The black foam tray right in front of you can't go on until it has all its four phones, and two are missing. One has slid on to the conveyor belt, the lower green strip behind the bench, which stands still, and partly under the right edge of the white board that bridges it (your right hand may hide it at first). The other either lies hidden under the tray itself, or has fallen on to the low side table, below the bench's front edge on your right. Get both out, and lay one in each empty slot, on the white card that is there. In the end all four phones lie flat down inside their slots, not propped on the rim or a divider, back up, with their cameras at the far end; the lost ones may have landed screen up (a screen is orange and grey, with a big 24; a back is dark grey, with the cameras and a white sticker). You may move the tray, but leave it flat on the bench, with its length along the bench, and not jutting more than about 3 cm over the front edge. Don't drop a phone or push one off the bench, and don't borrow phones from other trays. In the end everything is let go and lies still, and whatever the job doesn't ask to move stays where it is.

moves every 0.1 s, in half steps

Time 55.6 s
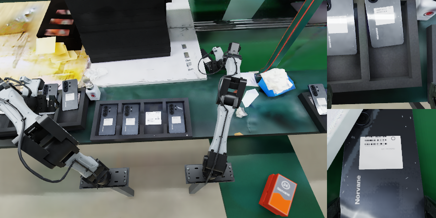C561 R570726453466575556588505547078 L377674350499590544600499505097

R565440534504556494490
R568400524507550493490
R561360511507540491490
R562362507509532489490
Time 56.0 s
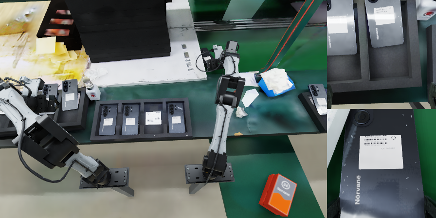C561 R571725453474579556594508533078 L377674350499590544600499505097

R557370511513524489490
R546334508521518490490
R537338515525514490490
R537344519525512490490
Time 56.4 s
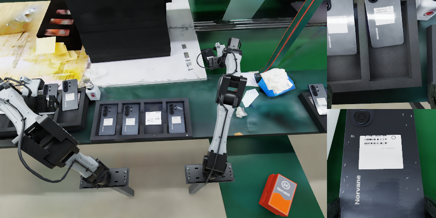C561 R574720450479582553596508526078 L377674350499590544600499505097

R534360527529508490490
R529338516527508492490
R529346514527508492490
R528344520529508490490
